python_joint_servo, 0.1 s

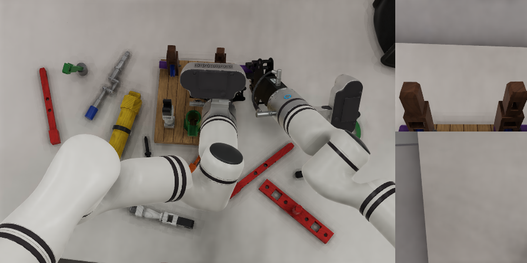R joints 39 112 -128 -58 -159 -24 317, 508 -51 51, 65 36 -67, -71 -3 -70, 14. L joints -75 -126 161 42 160 55 -286, 487 7 47, 70 2 -71, 3 -100 0, 10. Camera 105 10 1018, 27 3 -96, 10 -99 0
right.servo_j([0.677, 1.949, -2.234, -1.019, -2.784, -0.424, 5.531])
right.gripper.move(0.014)
left.servo_j([-1.312, -2.192, 2.818, 0.738, 2.787, 0.960, -4.998])
left.gripper.move(0.010)

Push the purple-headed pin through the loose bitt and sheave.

right.servo_j([0.684, 1.965, -2.228, -1.015, -2.796, -0.429, 5.535])
right.gripper.move(0.009)
